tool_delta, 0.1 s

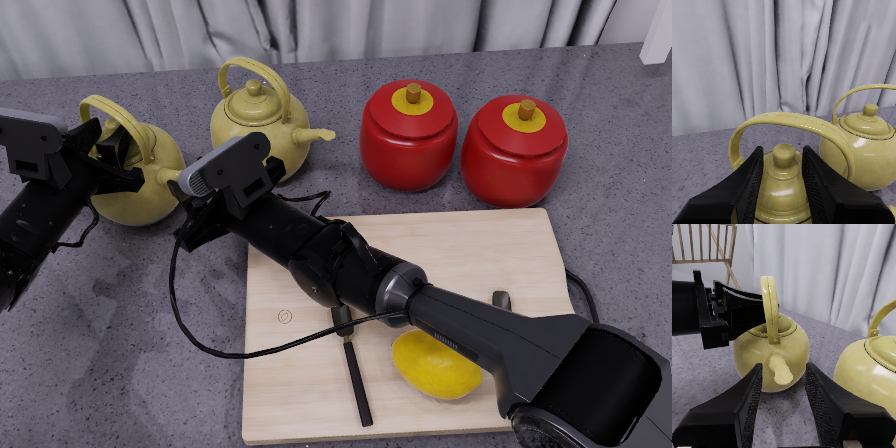R -164 534 461, -74 22 64, 65 1 76, 39. L -263 511 515, 24 14 96, 97 -2 -24, 33. Camera 641, 0 80 60, 100 0 0

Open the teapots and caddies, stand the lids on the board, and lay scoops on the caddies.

R499500500500500500499 L502500503500501502499
